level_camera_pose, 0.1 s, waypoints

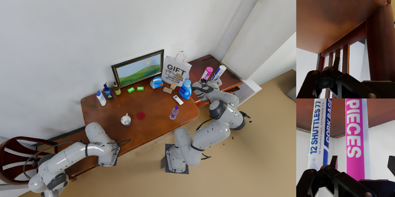R 631 991 840, 25 53 81, -95 0 30, 88. L -910 1503 5, -55 65 52, -56 18 -81, 89. Camera 1244, 2 85 52, 100 -2 0
R658748460525553581405500530088 L273876251445565552444518419089

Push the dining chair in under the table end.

R658748460526552581405500530089 L274873262445564553443518420089
